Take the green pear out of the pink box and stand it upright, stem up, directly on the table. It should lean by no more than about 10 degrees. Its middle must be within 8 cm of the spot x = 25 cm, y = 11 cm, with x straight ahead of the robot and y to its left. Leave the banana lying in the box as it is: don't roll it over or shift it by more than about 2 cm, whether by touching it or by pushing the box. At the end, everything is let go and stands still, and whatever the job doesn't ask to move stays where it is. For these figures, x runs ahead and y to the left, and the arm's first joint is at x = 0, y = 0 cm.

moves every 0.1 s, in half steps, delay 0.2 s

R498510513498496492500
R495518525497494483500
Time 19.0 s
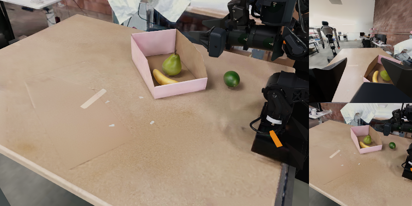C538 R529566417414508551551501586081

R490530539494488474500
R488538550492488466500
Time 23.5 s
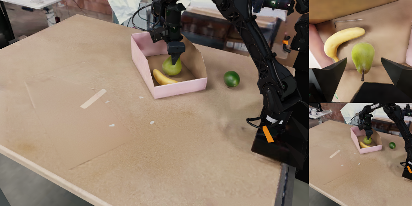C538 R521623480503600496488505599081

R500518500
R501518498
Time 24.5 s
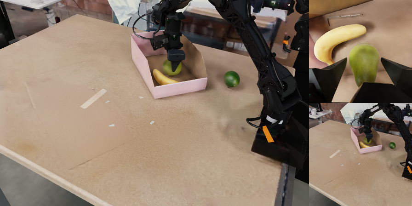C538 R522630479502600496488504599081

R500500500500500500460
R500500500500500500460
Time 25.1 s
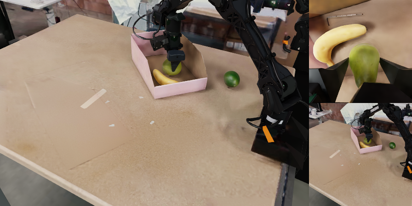C538 R522631479502600496488504599071

hold
hold
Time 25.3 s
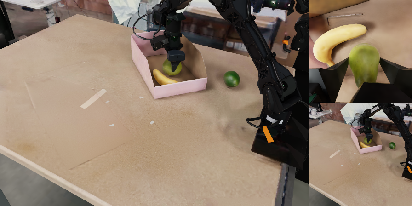C538 R522631479502600496488504599071

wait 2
R500474500
R500448500
R499412494
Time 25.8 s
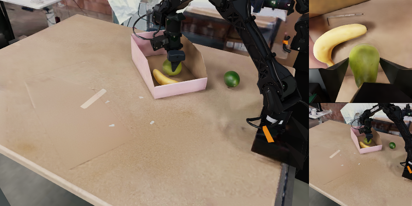C538 R522631479502600496488504599071

R498392489
R499422463
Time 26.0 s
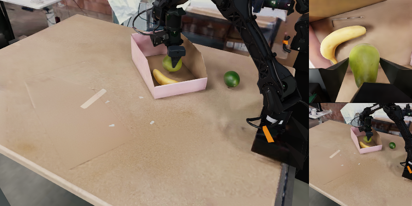C538 R522624479502600496488505599071

R498460438
R497482430
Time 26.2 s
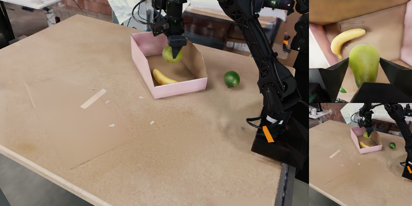C538 R522614477502600496488504599071

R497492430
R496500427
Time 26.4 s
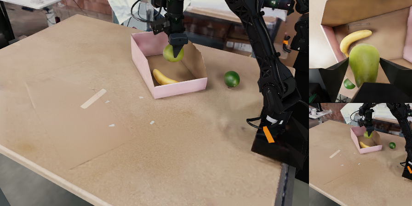C538 R522611470503600496488505599070

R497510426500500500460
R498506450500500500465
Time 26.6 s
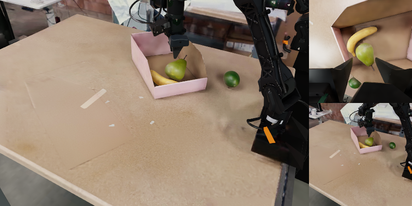C538 R522610463503600496488504599044

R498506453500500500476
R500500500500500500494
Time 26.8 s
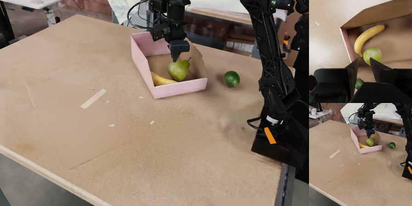C538 R521611456503600496488504599016

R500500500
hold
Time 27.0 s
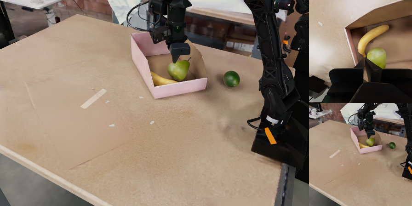C538 R521612453503600496488504599000

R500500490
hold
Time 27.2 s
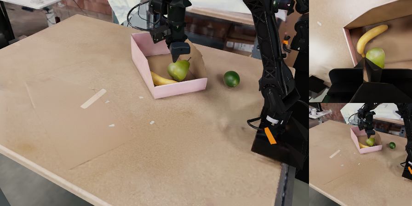C538 R522611454503600496487504599000

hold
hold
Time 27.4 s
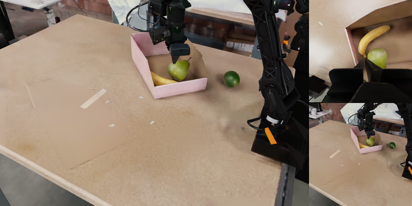C538 R521612453503600496487504599000

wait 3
R505500511499494504540
R509500518498488506540
R514500529496480509540
R515498535497474512540
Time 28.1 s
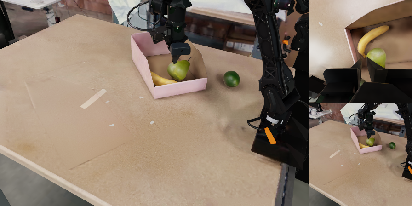C538 R522611455501600496486504599019

R517498538495472514539
R517500536495474514526
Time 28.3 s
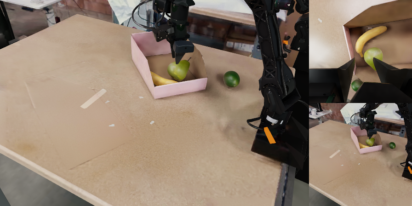C538 R523611458498600494478505598048

R511500522496482509510
R509500518498486506500
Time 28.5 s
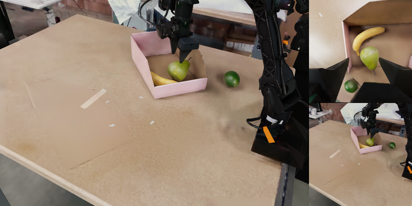C538 R525611462493599492468505595074

R508500517498486506500
R508500520498488506500
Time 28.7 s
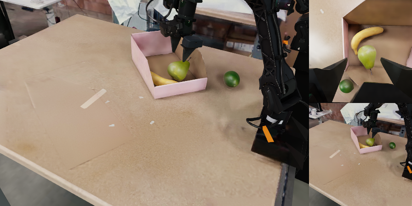C538 R526611464490599490463505593079

R507500514498488506500
R506500509498492503500
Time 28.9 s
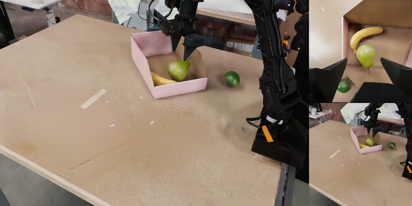C538 R527611466488599489459505591079

R503500507498494503500
R502500508498494503500
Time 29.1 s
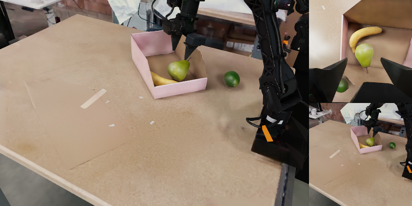C538 R527611468487598488456505589079

R503500509498494503500
R506500509499494502500
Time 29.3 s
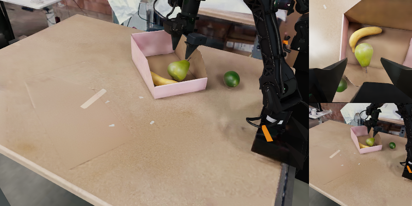C538 R527611468486598487454505589079

R504500508501494503500
R502502504
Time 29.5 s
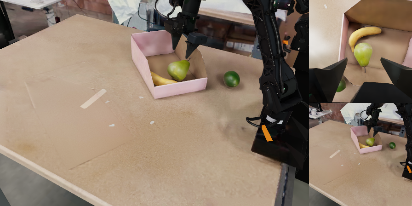C538 R528611469485598486452505588079

hold
hold
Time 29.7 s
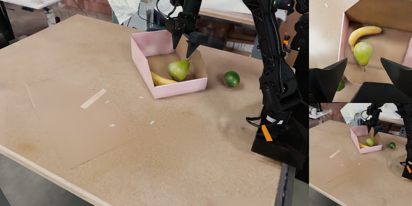C538 R528611470484598486450504587079

hold
R497528498496496502500
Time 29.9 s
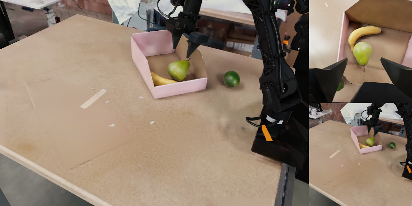C538 R528611470484598486450504586079

R492552497497494505500
R490562493498494503500
R492552494
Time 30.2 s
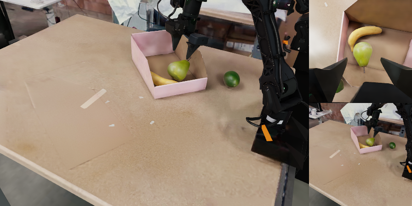C538 R528614470483597485449505586079

R492540494499498502500
R492530497
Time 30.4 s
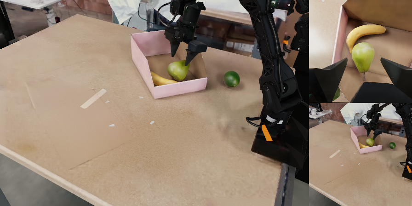C538 R527620469482597484447504585079

R497520498
R497516498
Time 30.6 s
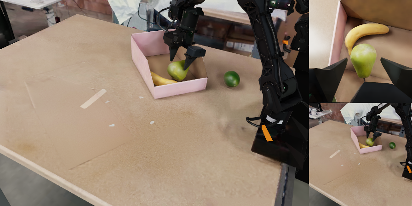C538 R526624469482597484447504585079

R497518498
R497516498
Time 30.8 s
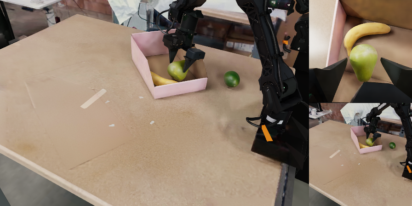C538 R526626468482597483447504585079

R498512499
R498510499
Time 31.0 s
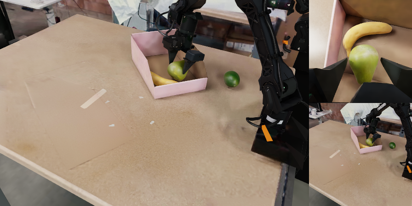C538 R526627468482597483447504585079

R497512498
R498510499
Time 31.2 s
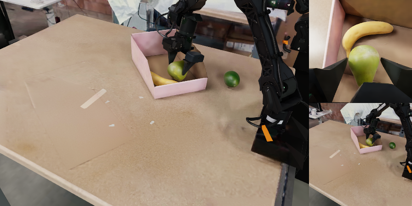C538 R526628468482597483447504584079

R499510497
R499506497
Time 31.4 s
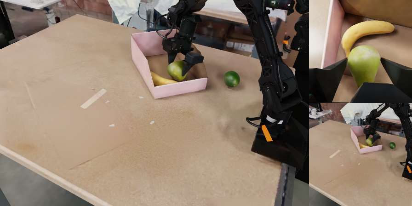C538 R525629468482597483447504585079

R498504499500500500460
R500502500500500500460
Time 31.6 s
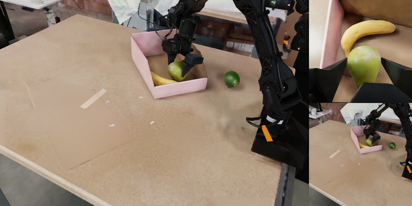C538 R525630468482597483447504584079

R500500500500500500460
R500500500500500500460
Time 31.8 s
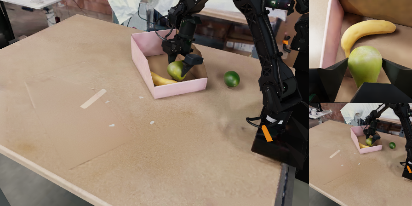C538 R525630468482597483447504585073

R500500500500500500460
hold
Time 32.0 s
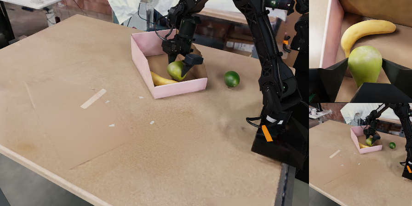C538 R525630468482597483447504585072

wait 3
R500474500
R500446500
R499414494
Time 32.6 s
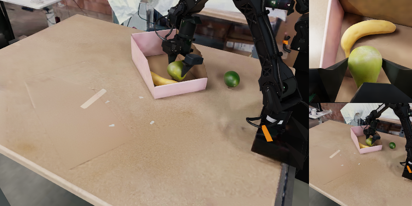C538 R525630468482597484447504585072

R501398488502498497490
R499426463510498492490
